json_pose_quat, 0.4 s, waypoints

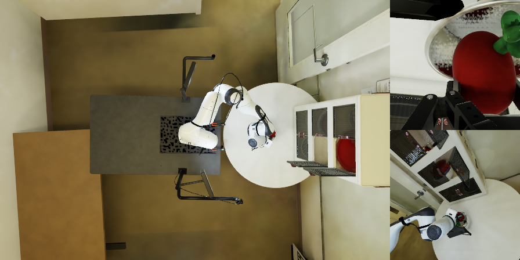R 597 10 105, 62 17 -76, -25 97 1, 62. Camera -9 73 2016, -1 -2 -100, 100 1 -1
{"arm": {"position": [0.597, 0.010, 0.105], "rotation": [0.341, -0.119, 0.931, 0.047], "gripper": 0.062}}

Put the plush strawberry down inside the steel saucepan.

{"arm": {"position": [0.597, 0.009, 0.086], "rotation": [0.341, -0.118, 0.932, 0.046], "gripper": 0.021}}
